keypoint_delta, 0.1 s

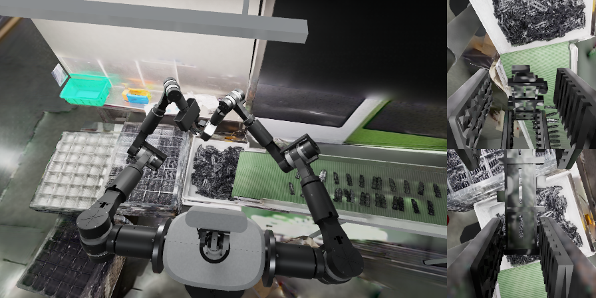R -63 1003 651, -31 94 15, 41 -1 91, 22. L -113 997 673, 31 94 -14, 41 0 91, 40. Camera 1582, 2 87 49, 100 -2 0

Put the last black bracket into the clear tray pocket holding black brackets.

R500500500509500519491500480 L500499500483501464516501537
